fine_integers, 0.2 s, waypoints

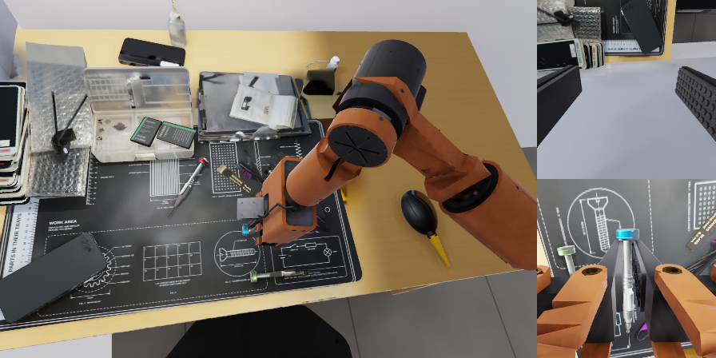R 353 15 65, 8 14 -99, 99 -11 7, 7. L 382 391 339, -3 -1 -100, -100 2 3, 73. Camera 200 88 608, 40 -17 -90, -13 -98 13
35345,1488,6476,-22940,-20617,-2428,683,38228,39110,33943,21760,-22233,-198,7260

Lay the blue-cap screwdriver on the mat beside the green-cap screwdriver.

32763,647,4423,-21750,-21802,-2176,104,38237,39109,33951,21766,-22236,-182,7260
